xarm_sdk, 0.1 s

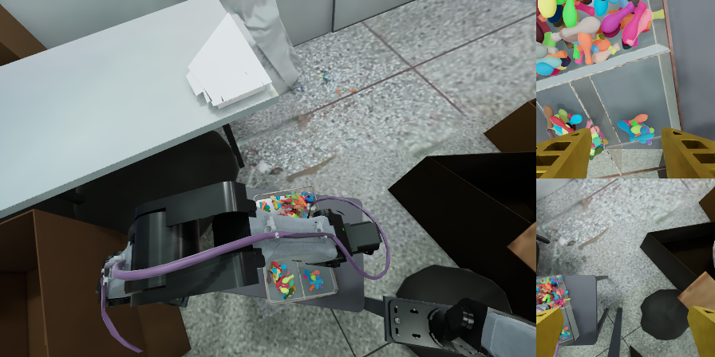R 278 -355 316, 49 -2 -87, 0 -100 2, 93. L 116 -64 -80, 0 1 -100, 0 -100 -1, 50. Camera 51 0 561, 37 11 -92, 13 -99 -7
right.set_servo_cartesian([277.5, -355.5, 316.5, 178.9, -29.1, 0.4])
right.set_gripper_position(850)
left.set_servo_cartesian([116.1, -63.8, -80.0, -179.5, -0.1, 0.2])
left.set_gripper_position(460)

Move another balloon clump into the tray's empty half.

right.set_servo_cartesian([277.5, -355.5, 316.6, 178.8, -29.1, 0.4])
left.set_servo_cartesian([157.1, -49.4, -72.6, -179.5, -0.1, -6.8])
left.set_gripper_position(473)
